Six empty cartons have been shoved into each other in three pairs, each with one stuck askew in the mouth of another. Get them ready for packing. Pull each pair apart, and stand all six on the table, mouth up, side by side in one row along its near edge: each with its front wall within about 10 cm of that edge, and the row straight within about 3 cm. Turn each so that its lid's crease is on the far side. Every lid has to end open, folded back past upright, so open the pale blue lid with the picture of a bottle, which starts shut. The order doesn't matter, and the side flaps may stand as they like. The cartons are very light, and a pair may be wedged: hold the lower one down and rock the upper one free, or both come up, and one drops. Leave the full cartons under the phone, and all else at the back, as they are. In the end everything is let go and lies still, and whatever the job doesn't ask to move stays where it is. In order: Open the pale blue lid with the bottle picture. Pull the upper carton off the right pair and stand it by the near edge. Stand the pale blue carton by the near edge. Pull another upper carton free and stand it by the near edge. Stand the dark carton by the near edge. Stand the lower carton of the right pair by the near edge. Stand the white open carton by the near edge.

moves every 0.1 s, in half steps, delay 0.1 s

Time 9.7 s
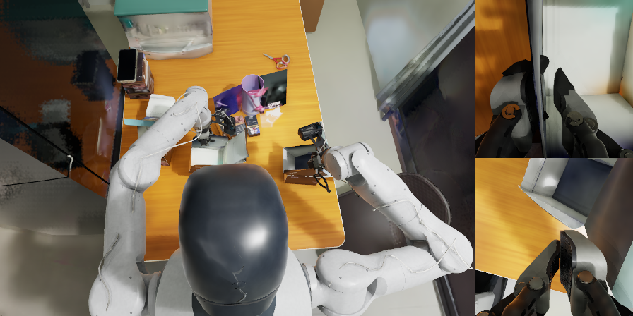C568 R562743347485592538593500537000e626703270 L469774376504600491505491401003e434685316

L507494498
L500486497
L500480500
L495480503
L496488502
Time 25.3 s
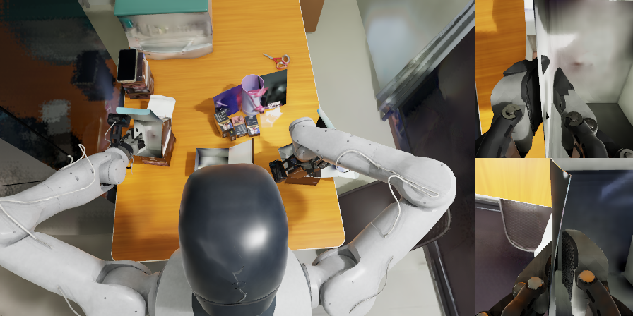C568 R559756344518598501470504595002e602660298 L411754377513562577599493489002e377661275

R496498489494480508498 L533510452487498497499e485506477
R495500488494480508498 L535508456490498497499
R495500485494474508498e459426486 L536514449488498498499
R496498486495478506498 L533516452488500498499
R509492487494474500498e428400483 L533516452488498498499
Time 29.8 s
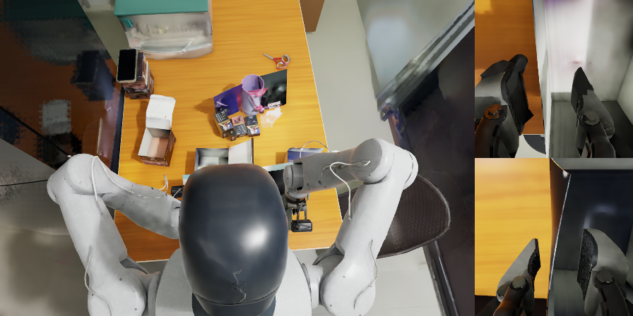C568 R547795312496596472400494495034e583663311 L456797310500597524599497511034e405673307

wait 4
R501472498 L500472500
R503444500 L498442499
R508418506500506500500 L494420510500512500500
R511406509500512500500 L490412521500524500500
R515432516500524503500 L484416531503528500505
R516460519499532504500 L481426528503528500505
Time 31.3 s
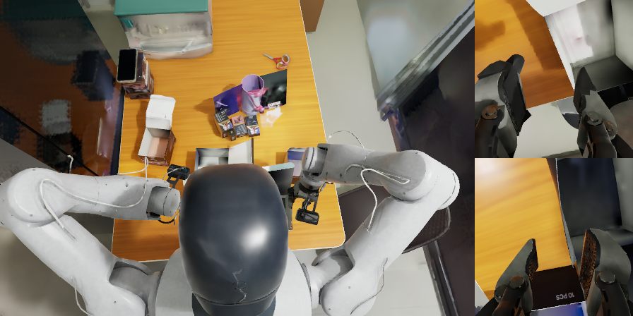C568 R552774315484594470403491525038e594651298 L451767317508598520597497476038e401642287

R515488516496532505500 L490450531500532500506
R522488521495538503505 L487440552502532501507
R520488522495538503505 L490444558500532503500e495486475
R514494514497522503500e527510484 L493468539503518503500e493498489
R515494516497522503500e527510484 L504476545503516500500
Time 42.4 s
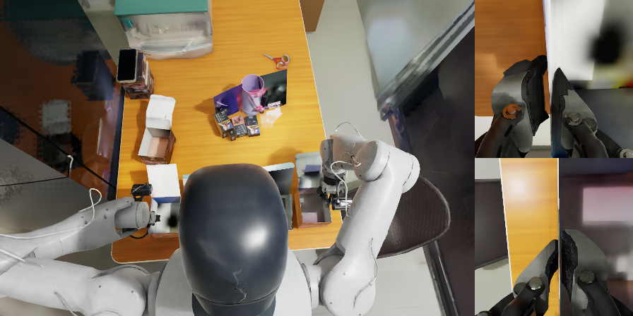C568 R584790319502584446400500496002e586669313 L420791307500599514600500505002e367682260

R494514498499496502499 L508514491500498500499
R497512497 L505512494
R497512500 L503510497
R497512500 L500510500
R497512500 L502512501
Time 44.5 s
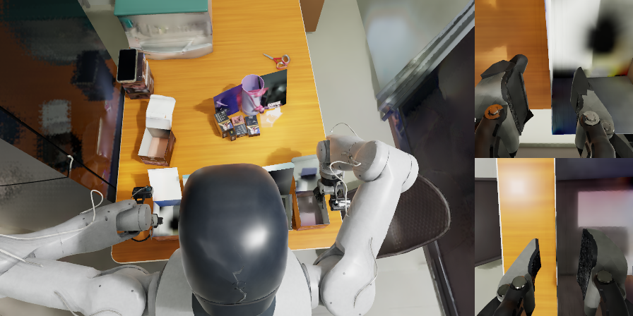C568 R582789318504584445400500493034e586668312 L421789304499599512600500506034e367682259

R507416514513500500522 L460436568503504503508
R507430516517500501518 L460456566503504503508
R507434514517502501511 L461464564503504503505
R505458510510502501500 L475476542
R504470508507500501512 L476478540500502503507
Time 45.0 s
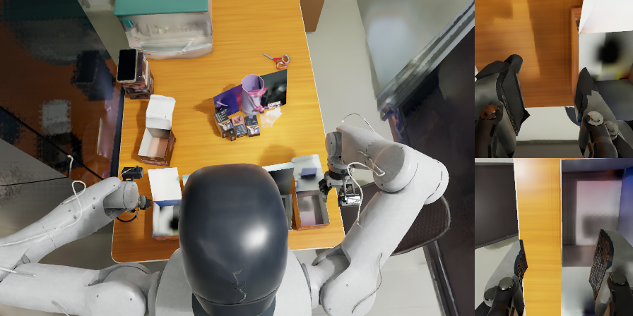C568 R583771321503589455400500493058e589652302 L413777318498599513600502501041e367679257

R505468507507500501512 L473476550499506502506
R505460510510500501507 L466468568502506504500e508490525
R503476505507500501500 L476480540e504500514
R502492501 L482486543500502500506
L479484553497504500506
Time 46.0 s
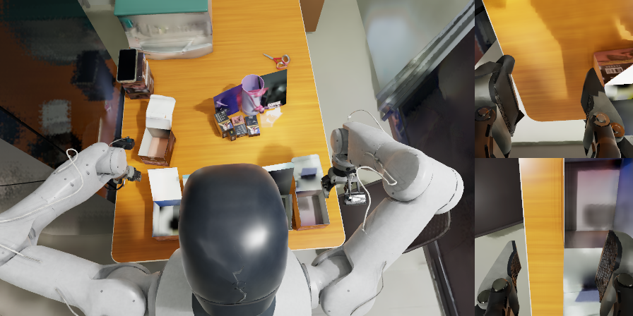C568 R584764322502592460400500493069e590646296 L402769342497599512600504494052e371673270

L491496545
L494502544501502498500e512512529
L495510561e520518541
L493512573501504498500
L498508543
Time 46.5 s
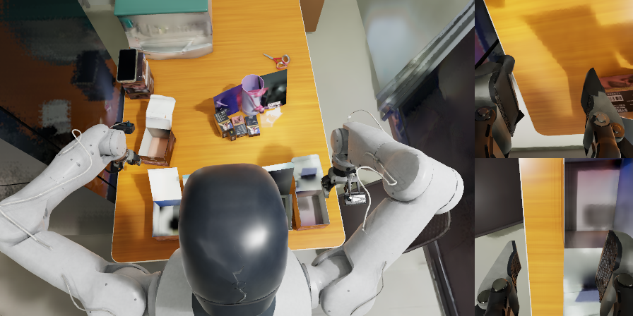C568 R584764322502592461400500493069e590646296 L401769358498599513600504492052e377674281

L496512541503500497500
L498520558504502495500
L497522563503504497500
L498516543
L497516531501500498500
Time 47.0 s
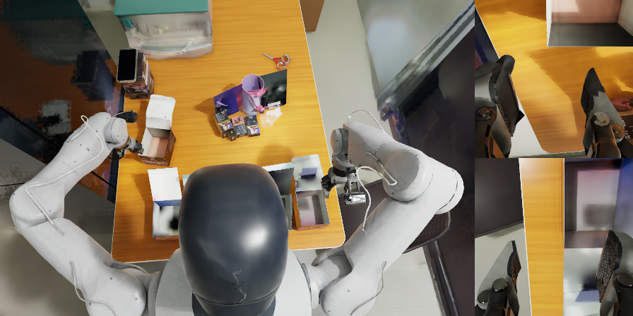C568 R584764322502592461400500493069e590646296 L400773370500599515599502488052e383678291

L498518530503502497500
L501518527
L500516521
L500512518501500498500
L500508516
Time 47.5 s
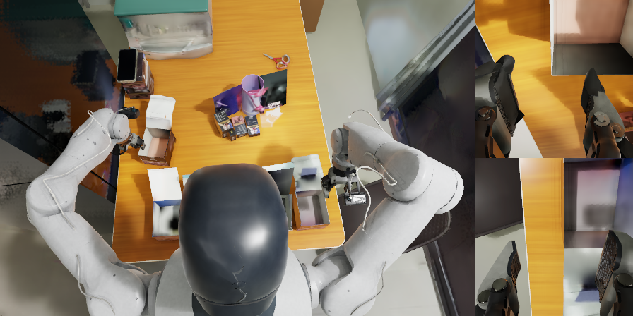C568 R584764322502592461400500493069e590646296 L400778377501599516599501487052e388681296

L500506513
L501506511500502497500e505516504
L501506511e505518504
L501506511
L501504508
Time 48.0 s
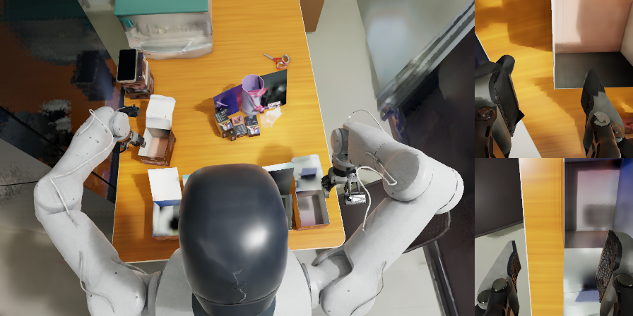C568 R584764322502592461400500493069e590646296 L400780380503599516599500486052e390685298

L499502504
hold
hold
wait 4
L502520504
L502542507
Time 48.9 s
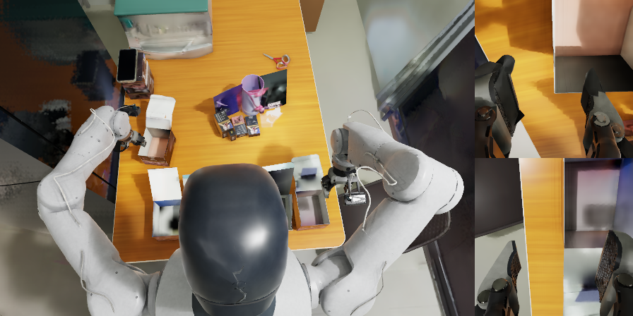C568 R584764322502592461400500493069e590646296 L400781381503599516599499486052e391686299

L504562508500500500495
L501564508500500500495
L500544506
L500534506500498500490
L501532508503498500491
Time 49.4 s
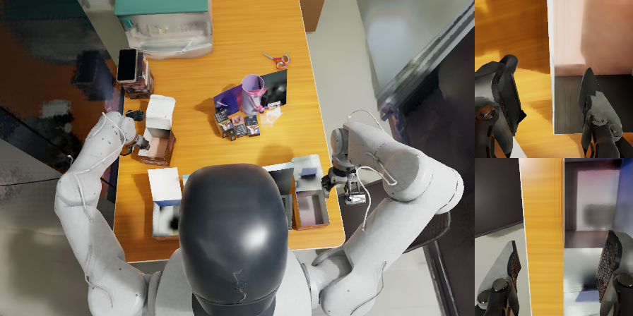C568 R584764322502592461400500493069e590646296 L400793383503599516599499486046e396694303

L500530503500500500494
L499514502500500500481
L499502502500500500481
L499498502500500500469
L500498500500500500478
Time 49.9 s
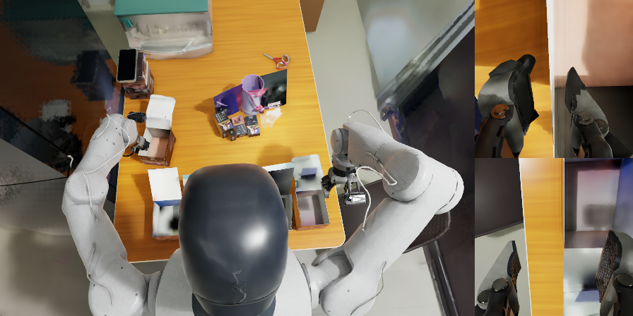C568 R584764322502592461400500493069e590646296 L400797384503599516599499486016e399697304

L502500501500500500491
hold
hold
hold
L500488500
L500476500
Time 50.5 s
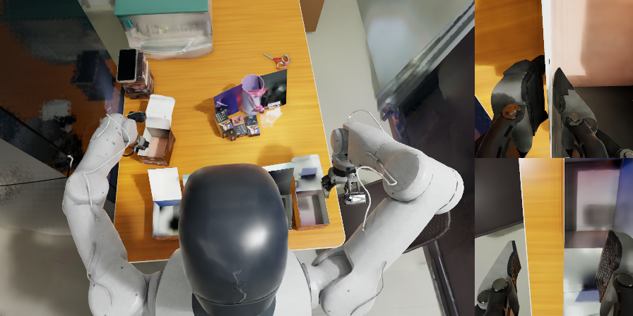C568 R584764322502592461400500493069e590646296 L401797384503599516599499486002e399697304

L497468500
L494468500
L496480502
L496492502
L496498499e492506494
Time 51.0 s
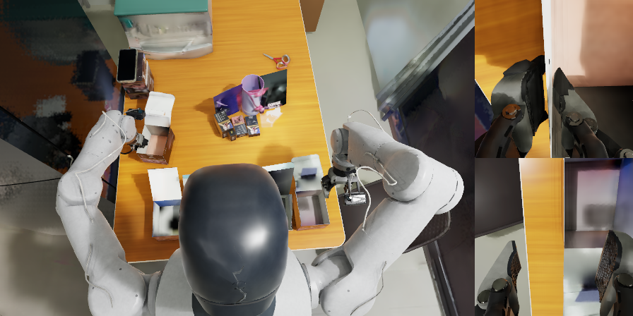C568 R584764322502592461400500493069e590646296 L401791384504599516599499486002e397694303

L496498499e492506494
hold
hold
hold
hold
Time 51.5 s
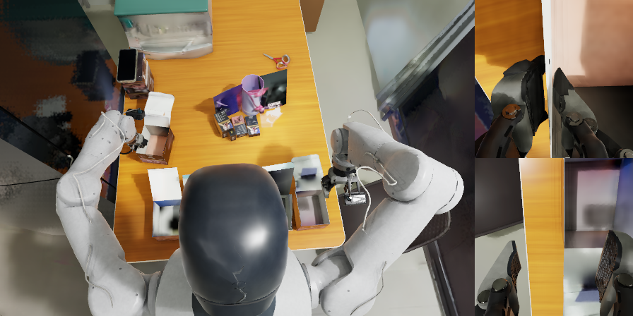C568 R584764322502592461400500493069e590646296 L401791383503599516599499486002e396694303

hold
hold
hold
hold
L485494487502496507499
L469486471505492512499
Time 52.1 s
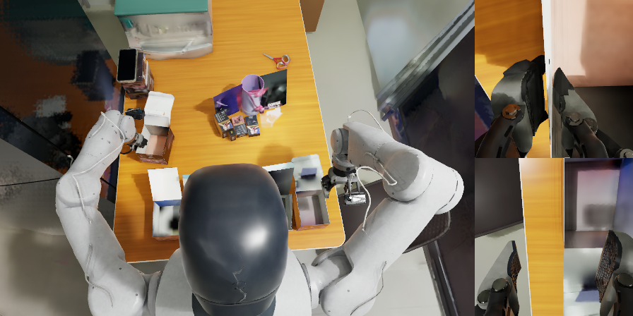C568 R584764322502592461400500493069e590646296 L400791383502599516599500487002e395694301

L460478458507490516499
L459476449507490516499
L463478450507492516499
L466480447507492514499
L471482441505492512499
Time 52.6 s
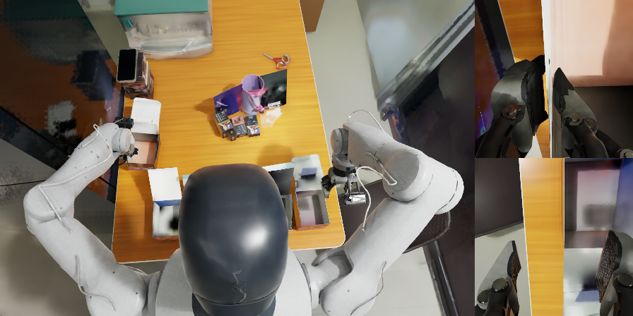C568 R584764322502592461400500493069e590646296 L389787371485597521599516497002e383686291

L469482437505492512499
L484488463504496508499e474498462
L490490460503496505499e476502461
L490488444503494505499
L484490429502494507499
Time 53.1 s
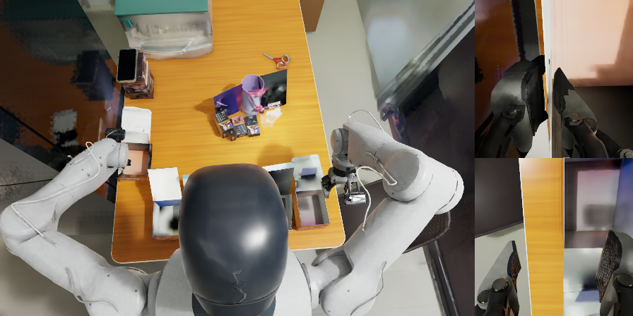C568 R584764322502592461400500493069e590646296 L383784358475594523597525505002e375684280

L492492457
L499496455502500501499
L500492442503498503499
L498496428
L502496454500498500499
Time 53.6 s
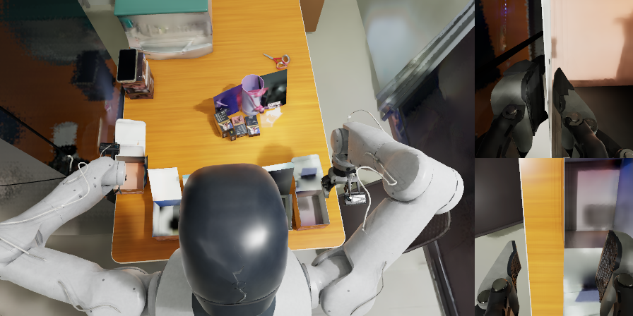C568 R584764322502592461400500493069e590646296 L381782343471593524596528508002e369683267

L504498456
L507496443
L507500424500498497499
L506500453
L505504454500500494499
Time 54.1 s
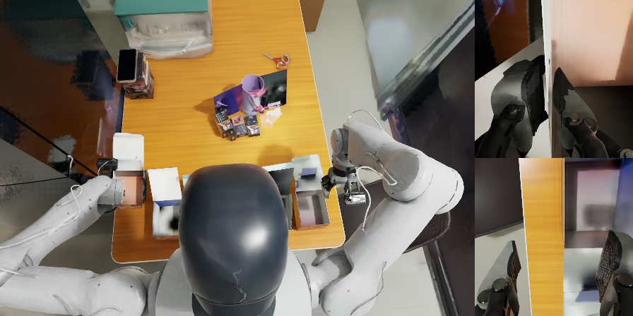C568 R584764322502592461400500493069e590646296 L382781330470593524596528509002e366684254

L505504441498500493499
L507508424496498492499
L506504456
L506514456498498487499
L510524442497500479499
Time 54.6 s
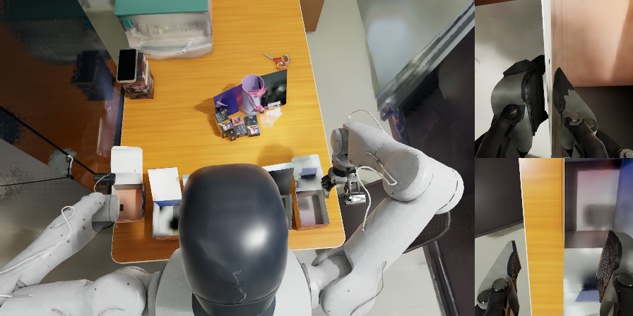C568 R584764322502592461400500493069e590646296 L384783315476595522597522509002e365687238

L508526438497498479499
L507528451495498478499e508488460
L507528464494500479499e505484478
L497524469496500486499
L500514482499498492499
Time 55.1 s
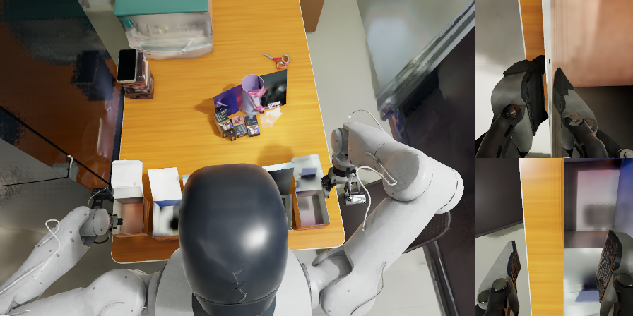C568 R584764322502592461400500493069e590646296 L386789304495598519600504508002e367687227

L502516488498498496499
L505520494498500496499
L505520494
L504516495500500497499
L503510497
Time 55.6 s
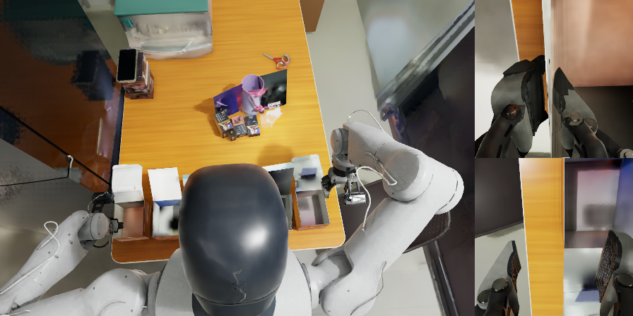C568 R584764322502592461400500493069e590646296 L387793301499598518600500509002e367687226

L503512497
L503514500
L503514500
L502512501
L502508501498502499533
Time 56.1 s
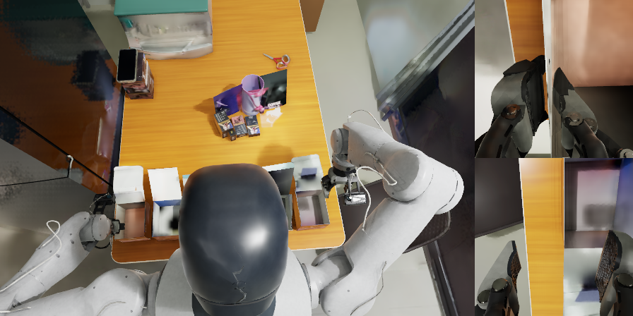C568 R584764322502592461400500493069e590646296 L387796301499598518600499509002e367687228

L501504498498500499533
L500502500500500500524
L500502500500500500506
hold
hold
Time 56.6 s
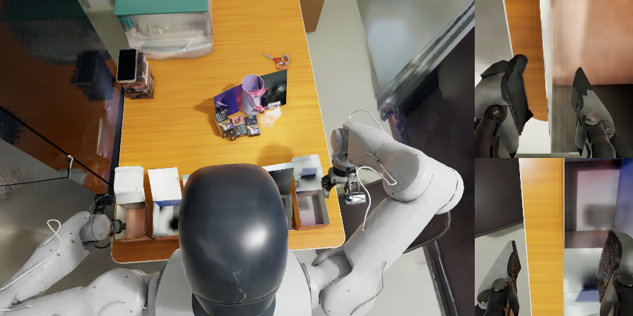C568 R584764322502592461400500493069e590646296 L387796301500598518600499509034e367687228

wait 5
L500474500
L500446500
L504418517505500497506
L509406529510500495506
L515402547515500492516
L522404561518500489513
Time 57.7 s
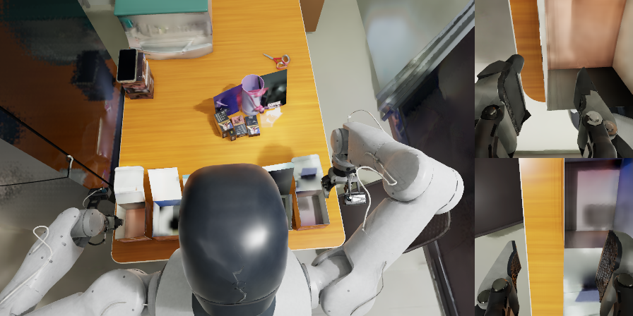C568 R584764322502592461400500493069e590646296 L389780303503598520600495508041e369688220

L522406563519500487519
L523408562517502486513
L517422551515502489515e497494510
L512436544514500493509e495492512
L505468522505500497505
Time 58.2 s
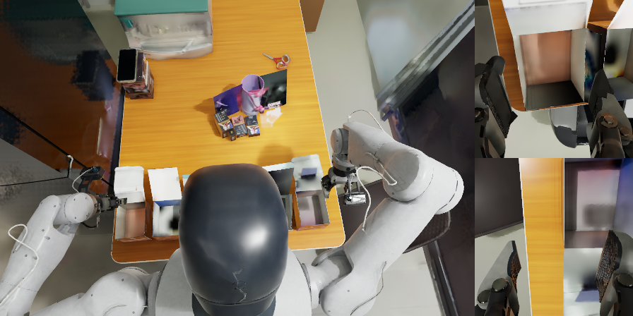C568 R584764322502592461400500493069e590646296 L395759317515593533598482506067e369689220

L499490507
hold
hold
hold
hold
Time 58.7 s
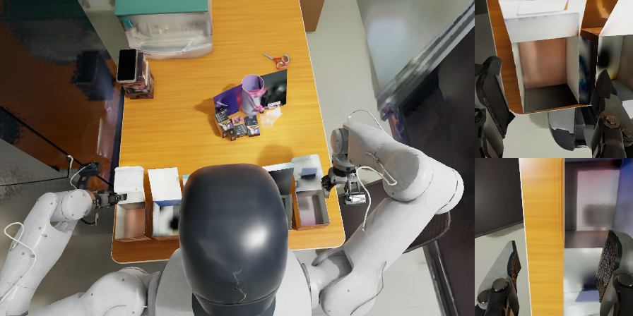C568 R584764322502592461400500493069e590646296 L396756319516593534598481505070e369688221

hold
hold
hold
hold
hold
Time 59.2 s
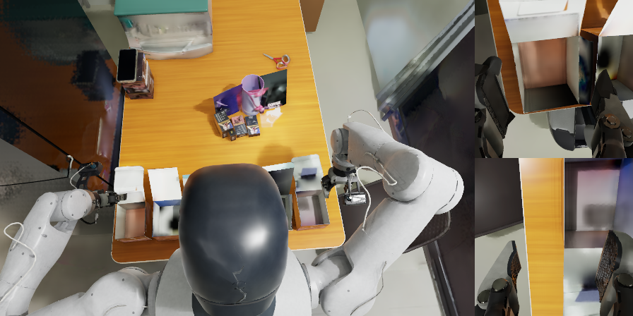C568 R584764322502592461400500493069e590646296 L396756319516593534598481505070e369688221

hold
hold
hold
hold
hold
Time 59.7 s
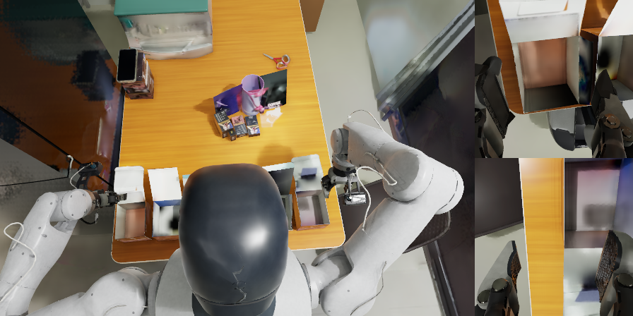C568 R584764322502592461400500493069e590646296 L396756319516593534598481505070e369688221

done
